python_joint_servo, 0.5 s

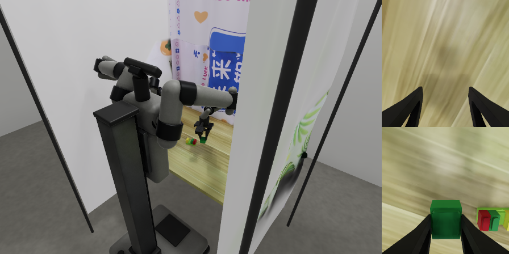R joints -70 22 -85 -81 -36 -54 -60, 353 -37 98, -14 -9 -99, -35 94 -4, 31. L joints -54 80 -69 -120 22 41 -41, 359 275 125, 7 -15 -99, -93 -37 -1, 50. Camera -524 -661 912, 64 52 -56, 63 -77 0
right.servo_j([-1.230, 0.383, -1.479, -1.419, -0.637, -0.948, -1.041])
right.gripper.move(0.031)
left.servo_j([-0.938, 1.391, -1.205, -2.096, 0.387, 0.722, -0.721])
left.gripper.move(0.050)

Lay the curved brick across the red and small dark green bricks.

right.servo_j([-1.217, 0.189, -1.459, -1.284, -0.532, -0.869, -1.159])
right.gripper.move(0.026)
left.servo_j([-0.938, 1.389, -1.203, -2.097, 0.374, 0.709, -0.731])
left.gripper.move(0.052)
